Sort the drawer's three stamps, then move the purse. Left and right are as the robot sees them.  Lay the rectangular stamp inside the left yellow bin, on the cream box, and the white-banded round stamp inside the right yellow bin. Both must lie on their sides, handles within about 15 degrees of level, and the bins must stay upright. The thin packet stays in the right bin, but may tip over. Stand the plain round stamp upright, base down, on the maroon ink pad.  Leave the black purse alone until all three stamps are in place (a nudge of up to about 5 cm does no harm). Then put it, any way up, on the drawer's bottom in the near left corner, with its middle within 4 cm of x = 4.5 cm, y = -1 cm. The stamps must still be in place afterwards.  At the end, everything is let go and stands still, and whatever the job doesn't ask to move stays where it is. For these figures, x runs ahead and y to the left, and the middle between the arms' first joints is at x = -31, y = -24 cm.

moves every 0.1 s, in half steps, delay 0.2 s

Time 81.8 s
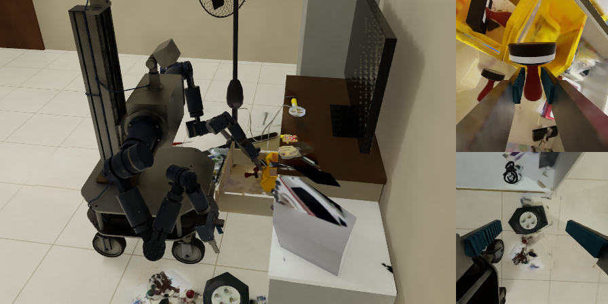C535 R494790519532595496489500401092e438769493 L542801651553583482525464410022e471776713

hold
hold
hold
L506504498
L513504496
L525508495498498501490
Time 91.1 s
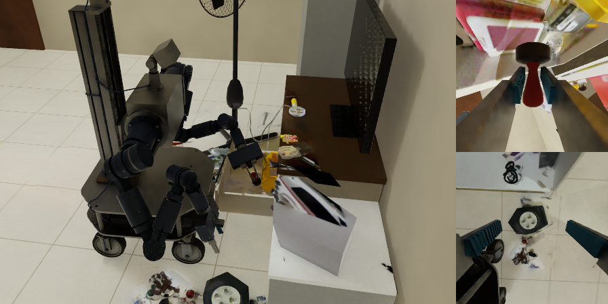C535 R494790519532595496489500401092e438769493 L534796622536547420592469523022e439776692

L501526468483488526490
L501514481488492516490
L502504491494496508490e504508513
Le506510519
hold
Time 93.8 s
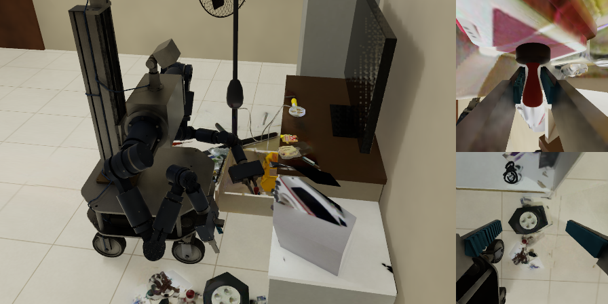C535 R494790519532595496489500401092e438769493 L535810612535541416592501539022e445783708

L500502500500500500521
hold
hold
hold
hold
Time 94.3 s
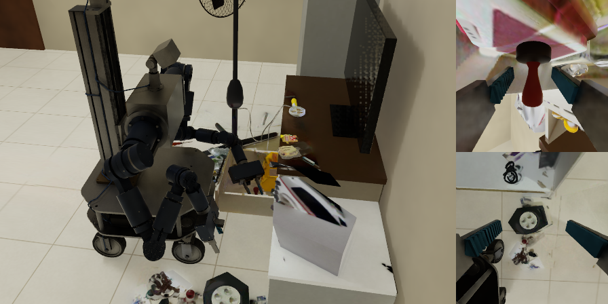C535 R494790519532595496489500401092e438769493 L535810612535541416592500539053e445783709

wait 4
L498494507
L495488512
L492480521
L486474529e501512537
L479468529507514494467e525512555
L476466530511526488467
L471470521517542480484
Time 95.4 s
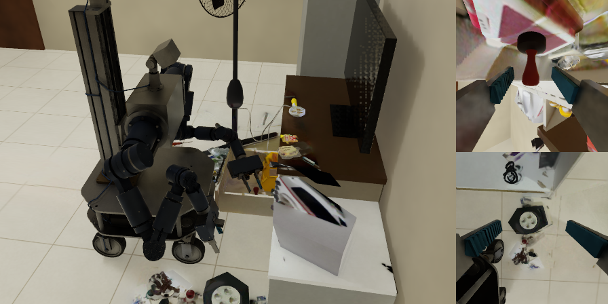C535 R494790519532595496489500401092e438769493 L533804617534541416593499537044e447784714

L466478512523556472500
L465486508528564469500
L462496505530568468500
L462504507530570466500
L462510505530572468500
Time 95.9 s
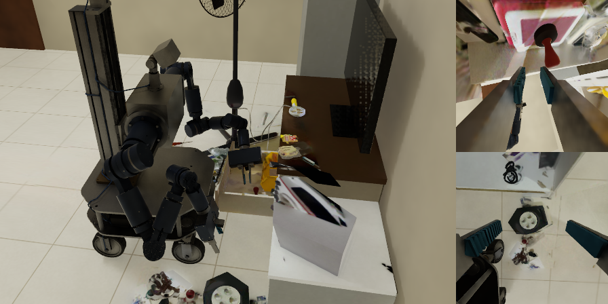C535 R494790519532595496489500401092e438769493 L523798620503555416596474487021e470779726

L464510504530572468500e584430459
L464510504530570466500e563432444
L459512504530570466500
L460514506530570466500
L459524504526564469500
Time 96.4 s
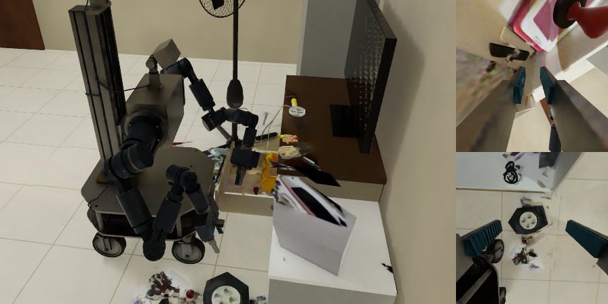C535 R494790519532595496489500401092e438769493 L512802622475580445551463423021e493761719

L457534504525560472500e483482422
L462540505522548477500e464504429
L461542501518538482500
L473532500511526488500
L484522501507516494500
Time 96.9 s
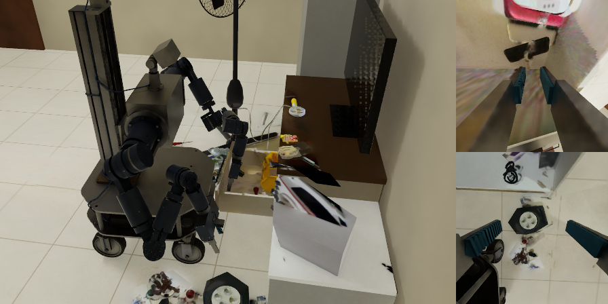C535 R494790519532595496489500401092e438769493 L501811623478596480493478403021e494753702

L492512502503508497500e475518485
Le476518488
hold
hold
hold
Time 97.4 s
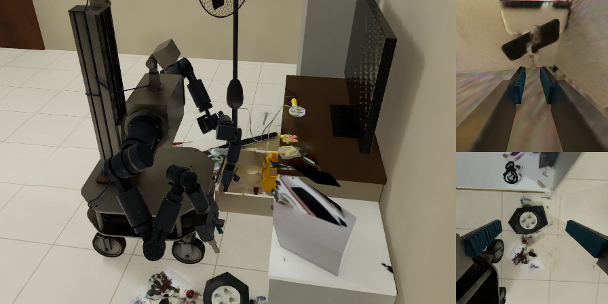C535 R494790519532595496489500401092e438769493 L497816624481597488481484403021e490755697

L499506498
L499514496
L496524495
L494532495e467524487
L496532495e463528486
L494532495
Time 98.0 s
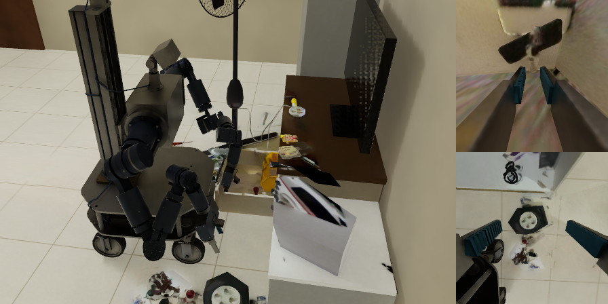C535 R494790519532595496489500401092e438769493 L497819623481597488481484403021e488756696

L495522497
L497512497
L499506498500500500480e486508494
L500500500500500500480e488508495
L500500500500500500491
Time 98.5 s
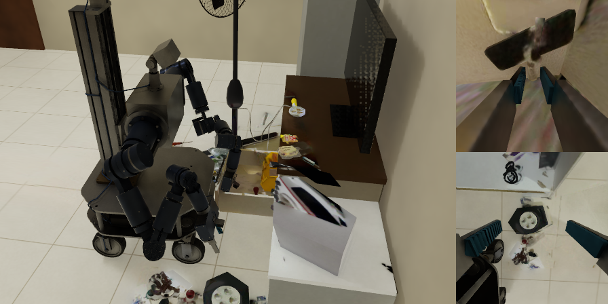C535 R494790519532595496489500401092e438769493 L497825622481597488481484403016e484759694

L500500500500500500491
L498502499500500500491
hold
L501496502
L501494504
L503494503
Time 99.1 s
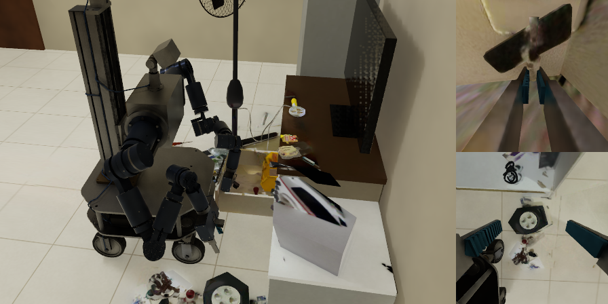C535 R494790519532595496489500401092e438769493 L497825622482598488481484403010e482760694

L506492505
L504492505
L503494503e492504494
Le490504495
hold
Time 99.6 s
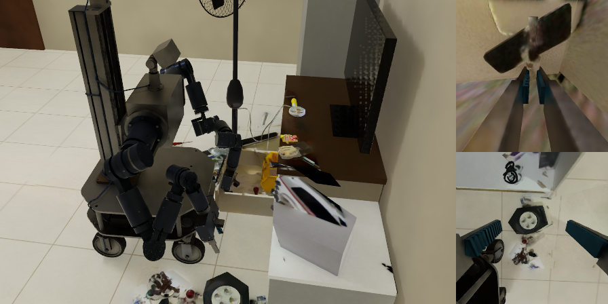C535 R494790519532595496489500401092e438769493 L498823623482598488481484403009e483760694

hold
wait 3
L503496510499502504492
L504494520500504506492
L511492543502506506492
L518490561502508506492
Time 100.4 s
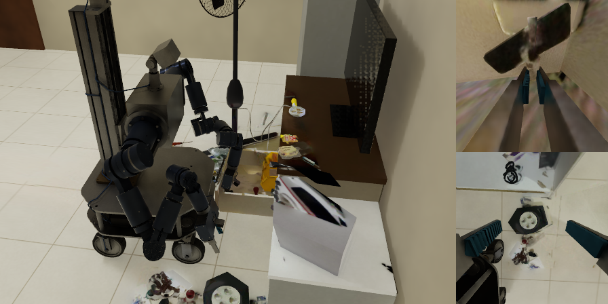C535 R494790519532595496489500401092e438769493 L497822624479597488480483403009e482760695

L524494582506510505492
L527496598509512502492
L529498604510512497492
L531502605511510495492
L532504607513510494492
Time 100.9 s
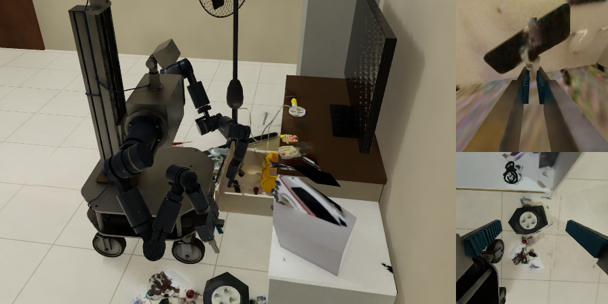C535 R494790519532595496489500401092e438769493 L503820645475597494471487405009e487763706

L531502605512510497492e503514551
L528504600511510495492e496516551
L525506593510508493492
L520510573507504494492
L514512554504500493492
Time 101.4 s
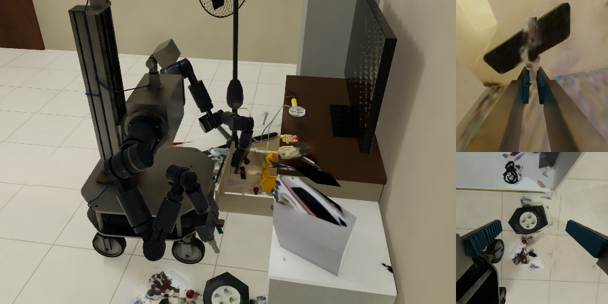C535 R494790519532595496489500401092e438769493 L512820673481598506462499408009e489766721

L507508531502500493492
L502508514501500496492
L500504506
hold
hold
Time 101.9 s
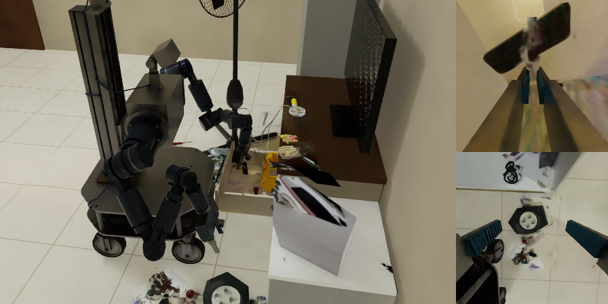C535 R494790519532595496489500401092e438769493 L514823683486599510461503408009e488768729

hold
L500502500500500500514
L500500500500500500514
L500500500500500500505
hold
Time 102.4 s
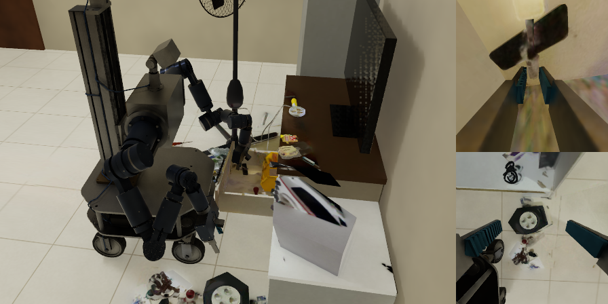C535 R494790519532595496489500401092e438769493 L514823683486599510461503408021e488768729

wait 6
L501492498
L501484498
L505468496499498498500
L507456494498498494500
L519440486493494483540
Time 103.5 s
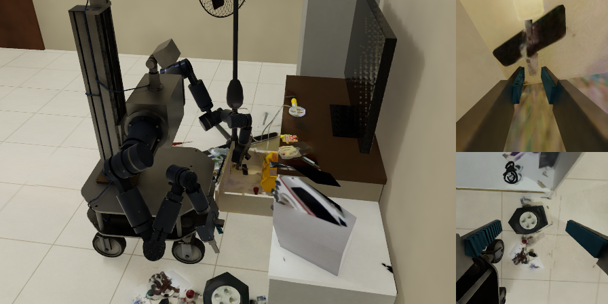C535 R494790519532595496489500401092e438769493 L514821683486599510461504408024e488768729

L529428479490490474540
L538422472487486462534
L546418465481482451513
L544426466482484453500e506496500
L540436472486486458500
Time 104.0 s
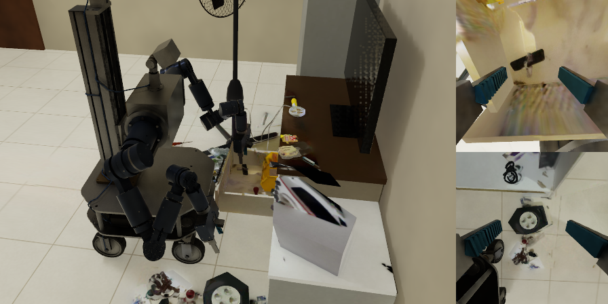C535 R494790519532595496489500401092e438769493 L522802677511599500471503404074e490766727

L528456481490490472500
L517472487493494483500
L508486493498496492500e492506488
L502496499e491508490
hold
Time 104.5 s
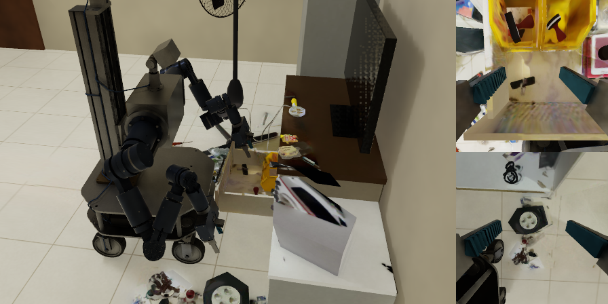C535 R494790519532595496489500401092e438769493 L529789672539592493482500402075e491765726

hold
hold
hold
hold
hold
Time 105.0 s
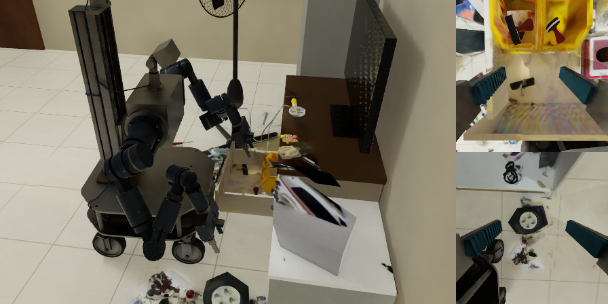C535 R494790519532595496489500401092e438769493 L530789671539592493482500402075e490766725

hold
hold
hold
hold
hold
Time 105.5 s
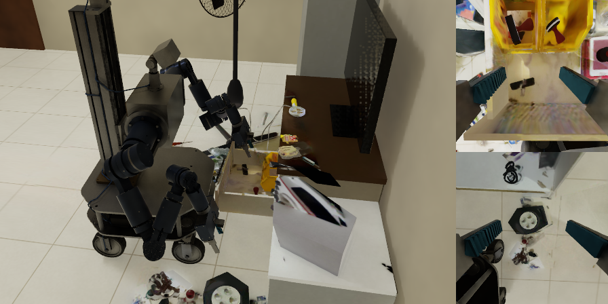C535 R494790519532595496489500401092e438769493 L530789672539592493482500402075e490766725

hold
hold
hold
hold
hold
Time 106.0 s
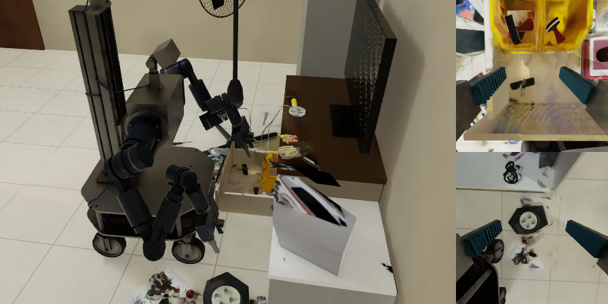C535 R494790519532595496489500401092e438769493 L530789672539592493482500402075e490766725

done
